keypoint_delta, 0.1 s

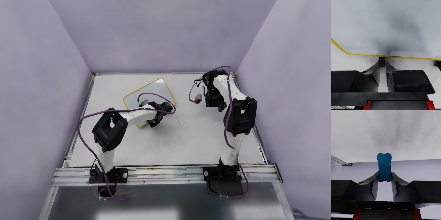R 346 724 484, 38 93 -5, 11 1 99, 33. L -82 828 408, -34 85 39, 76 1 65, 13. Camera 853, 0 85 52, 100 -1 0

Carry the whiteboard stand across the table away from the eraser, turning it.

R500500500501500510499499490 L498486498485495495505495511
